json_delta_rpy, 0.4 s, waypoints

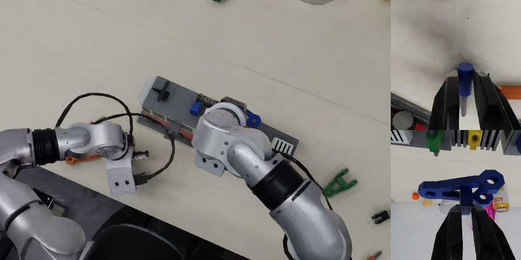R 331 -21 247, 54 -7 -84, 2 100 -7, 9. L 203 160 22, -3 -7 -100, -54 84 -4, 13. Camera 105 -42 946, 23 10 -97, 40 -92 0

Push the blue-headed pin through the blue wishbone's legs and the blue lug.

{"right": {"position": {"x": 1.2, "y": 8.5, "z": -4.1}, "rotation": {"roll": 0.6, "pitch": 0.2, "yaw": 0.5}, "grip": 0.00}, "left": {"position": {"x": 9.3, "y": -43.3, "z": 122.7}, "rotation": {"roll": -11.2, "pitch": -7.2, "yaw": -17.2}, "grip": 0.00}}
